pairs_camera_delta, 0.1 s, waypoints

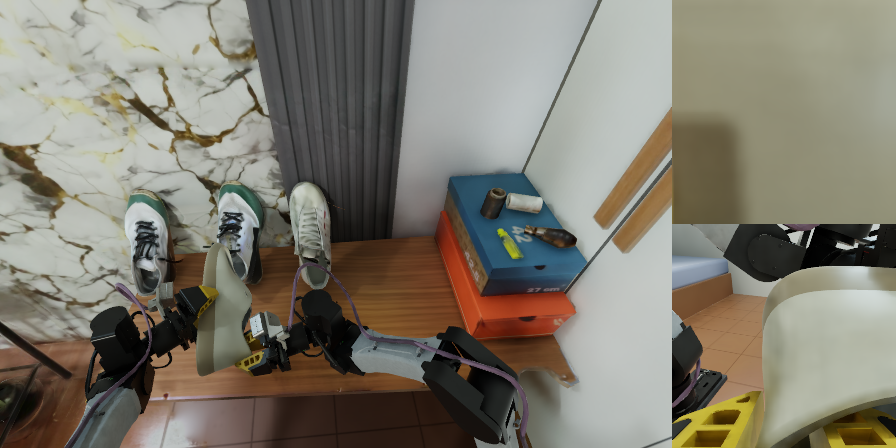R -185 258 663, -95 27 -18, -32 -72 62, 22. L -256 174 722, 72 -42 56, 16 -68 -72, 93. Camera 872, -2 -69 -72

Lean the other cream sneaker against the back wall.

R: position x=+1 y=-23 z=-21 rotation rx=+5.6 ry=-3.0 rz=+5.0 grip=-22 | L: position x=+5 y=+11 z=+4 rotation rx=-3.3 ry=+2.5 rz=+0.1 grip=+1
